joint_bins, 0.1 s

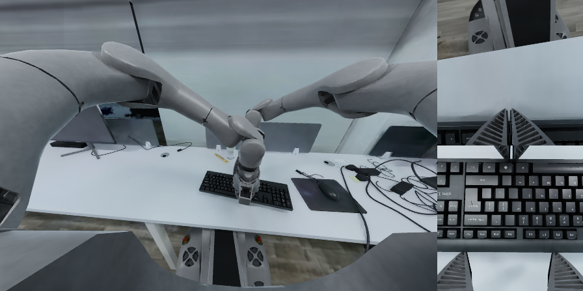R joints 22 -20 -135 -65 15 42 59, 275 -127 56, -8 1 -100, 25 97 -2, 119. L joints -24 8 120 -109 3 -5 -57, 120 -86 47, 14 -4 -99, 25 97 0, 3. Base. Camera -238 25 557, 86 0 -51, 0 -100 0

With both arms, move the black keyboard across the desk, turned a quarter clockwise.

130 127 128 124 129 123 128 253 127 130 128 126 128 126 128 9 128 128 128
